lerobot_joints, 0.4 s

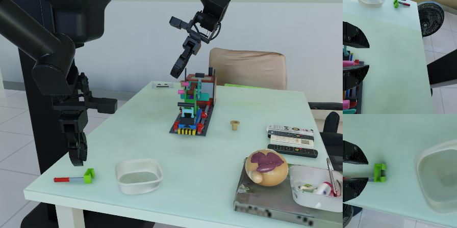R joints -3 -91 56 -122 -97 32 -28, 144 -376 69, 0 3 -100, 20 -98 -3, 25. L joints -101 35 -132 -84 2 -54 -35, 311 88 229, -42 -39 -82, -12 92 -38, 32. Camera 648 -1114 556, -26 89 -37, 96 28 0
{"right_j1.pos": -3.5, "right_j2.pos": -90.6, "right_j3.pos": 56.0, "right_j4.pos": -122.3, "right_j5.pos": -97.1, "right_j6.pos": 32.5, "right_j7.pos": -27.9, "right_grip.pos": 23, "left_j1.pos": -100.6, "left_j2.pos": 34.7, "left_j3.pos": -132.3, "left_j4.pos": -84.0, "left_j5.pos": 1.7, "left_j6.pos": -54.3, "left_j7.pos": -34.7, "left_grip.pos": 30}

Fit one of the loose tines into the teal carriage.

{"right_j1.pos": -2.2, "right_j2.pos": -91.9, "right_j3.pos": 57.4, "right_j4.pos": -121.0, "right_j5.pos": -95.0, "right_j6.pos": 30.6, "right_j7.pos": -27.0, "right_grip.pos": 24, "left_j1.pos": -103.0, "left_j2.pos": 39.7, "left_j3.pos": -137.6, "left_j4.pos": -93.5, "left_j5.pos": 15.4, "left_j6.pos": -41.4, "left_j7.pos": -38.2, "left_grip.pos": 31}
